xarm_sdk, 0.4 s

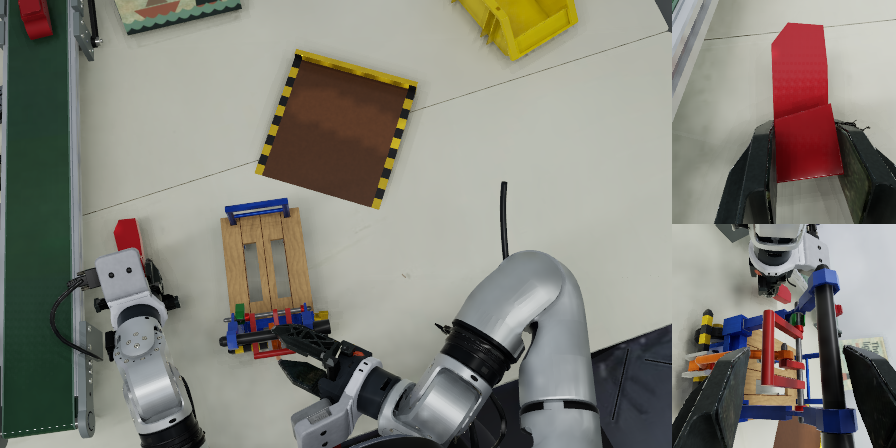R 229 42 151, 70 66 -29, 45 -9 89, 54. L 413 192 30, 81 0 -58, -3 -100 -4, 28. Camera 78 37 947, 32 -11 -94, -33 -94 0
right.set_servo_cartesian([229.2, 41.6, 150.9, 108.1, -21.0, 126.5])
right.set_gripper_position(557)
left.set_servo_cartesian([413.0, 191.7, 29.9, -176.0, -54.3, -5.2])
left.set_gripper_position(294)

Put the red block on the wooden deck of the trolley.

right.set_servo_cartesian([229.1, 41.6, 150.8, 108.1, -21.0, 126.5])
right.set_gripper_position(569)
left.set_servo_cartesian([412.3, 192.4, 46.2, -176.6, -54.4, -4.8])
left.set_gripper_position(0)
